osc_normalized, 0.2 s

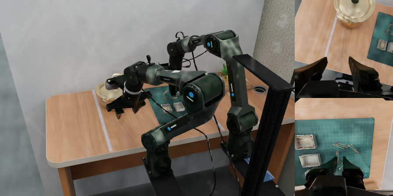R 377 -37 32, 6 1 -100, 99 -11 6, 14. L 168 219 112, 37 10 -92, 27 -96 0, 60. Camera -690 379 734, 81 -23 -54, -27 -96 0

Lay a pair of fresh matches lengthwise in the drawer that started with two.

[0.001, -0.002, 0.002, 0.004, -0.004, -0.007, 0.72, 0.000, 0.000, 0.000, 0.000, 0.000, 0.000, -0.21]
